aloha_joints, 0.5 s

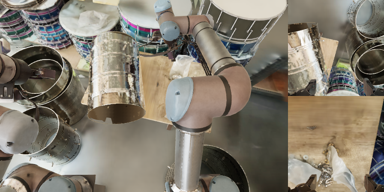R joints 95 -55 66 -95 -108 111, 692 -194 190, -8 -33 -94, 97 -25 0, 88. L joints 71 -127 113 -103 -81 -16, 373 360 433, 49 -1 -87, 1 100 -1, 87. Camera 4 -4 954, 48 -1 -88, -1 -100 1
[1.240, -2.216, 1.967, -1.802, -1.422, -0.276, 0.99, 1.662, -0.957, 1.157, -1.660, -1.892, 1.939, 1.00]

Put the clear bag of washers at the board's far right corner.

[1.240, -2.216, 1.967, -1.802, -1.422, -0.276, 1.00, 1.618, -0.921, 1.347, -1.898, -1.897, 1.893, 1.00]
